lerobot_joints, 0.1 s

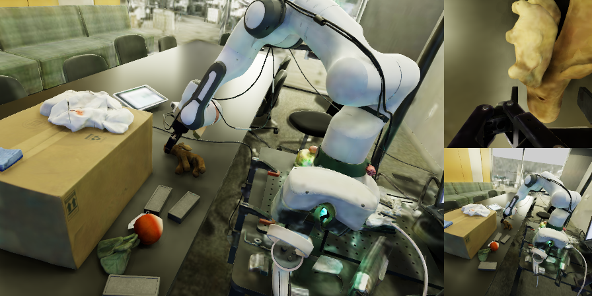R joints -42 66 14 -100 -16 181 -26, 597 -264 35, 33 4 -94, -8 100 1, 66. Camera 190 656 678, 16 -84 -52, -95 -27 15
{"j1.pos": -41.9, "j2.pos": 65.6, "j3.pos": 14.2, "j4.pos": -100.3, "j5.pos": -16.5, "j6.pos": 180.8, "j7.pos": -25.6, "grip.pos": 73}

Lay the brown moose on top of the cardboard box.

{"j1.pos": -41.2, "j2.pos": 68.1, "j3.pos": 13.7, "j4.pos": -97.6, "j5.pos": -16.2, "j6.pos": 181.5, "j7.pos": -25.5, "grip.pos": 73}
